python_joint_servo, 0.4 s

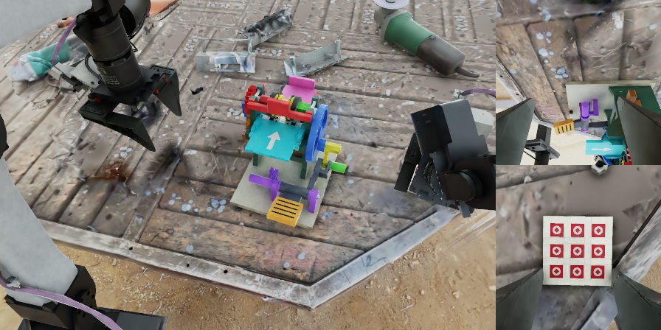R joints 24 88 34 1 28 33, 319 -229 15, 67 -22 -71, -32 -95 0, 69. L joints -3 100 88 -77 0 -80, 311 245 143, 1 0 -100, 97 -24 1, 85. Camera -82 1 558, 61 15 -78, 15 -99 -8
right.servo_j([0.410, 1.544, 0.600, 0.015, 0.494, 0.570])
right.gripper.move(0.069)
left.servo_j([-0.058, 1.747, 1.532, -1.351, 0.005, -1.388])
left.gripper.move(0.085)

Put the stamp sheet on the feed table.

right.servo_j([0.410, 1.535, 0.600, 0.027, 0.497, 0.566])
right.gripper.move(0.061)
